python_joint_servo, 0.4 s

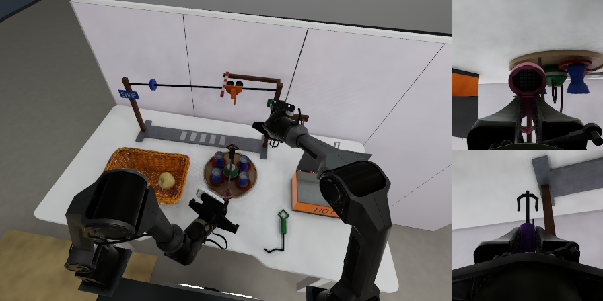R joints 31 118 -91 -37 45 66, 483 -130 158, 58 -14 -80, 24 97 1, 17. L joints -82 114 -31 -65 -59 11, 221 14 83, 83 -32 -46, 36 93 0, 11. Camera -95 -26 758, 62 8 -78, 17 -98 3
right.servo_j([0.539, 2.053, -1.590, -0.649, 0.794, 1.147])
right.gripper.move(0.017)
left.servo_j([-1.424, 1.995, -0.537, -1.134, -1.027, 0.198])
left.gripper.move(0.011)

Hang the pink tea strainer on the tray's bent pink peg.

right.servo_j([0.509, 2.128, -1.677, -0.621, 0.796, 1.103])
right.gripper.move(0.000)
left.servo_j([-1.365, 2.013, -0.546, -1.064, -1.020, 0.184])
left.gripper.move(0.000)
